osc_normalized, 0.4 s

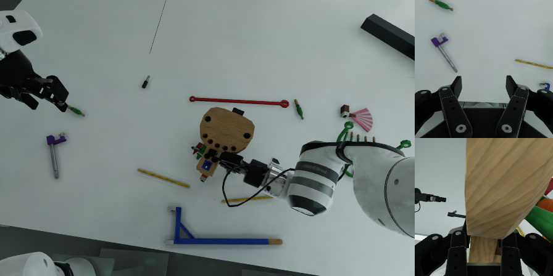R 402 24 125, 28 96 3, 14 -1 -99, 34. L 391 418 311, 0 0 -100, 5 -100 0, 69. Camera 140 8 756, 45 5 -89, 14 -99 1

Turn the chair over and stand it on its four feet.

[-0.003, -0.004, 0.004, 0.000, -0.007, 0.001, -0.12, 0.000, 0.000, 0.000, 0.000, 0.000, 0.000, -0.57]
